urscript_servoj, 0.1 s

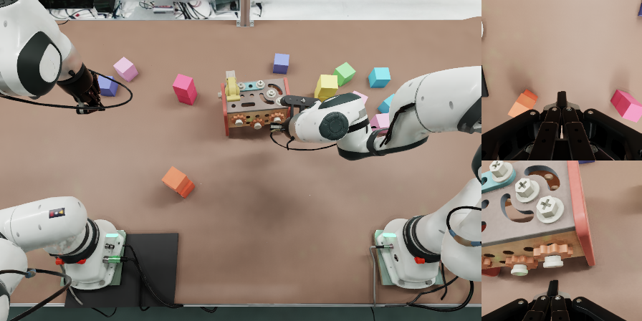R joints 57 10 -16 -140 -74 177 117, 375 -110 121, 43 25 -87, 4 -97 -25, 1. L joints 14 -44 -26 -145 -18 104 -92, 330 422 341, 0 0 -100, 100 1 0, 1. Camera -87 27 1040, 35 0 -94, 0 -100 0
servoj([1.0008, 0.1826, -0.2752, -2.4384, -1.2840, 3.0821, 2.0386]) # right
rq_move(253) # right
servoj([0.2371, -0.7670, -0.4583, -2.5352, -0.3099, 1.8187, -1.6100]) # left
rq_move(253) # left

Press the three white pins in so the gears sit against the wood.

servoj([0.9958, 0.2023, -0.2846, -2.4173, -1.3110, 3.1023, 2.0478]) # right
rq_move(254) # right
rq_move(255) # left
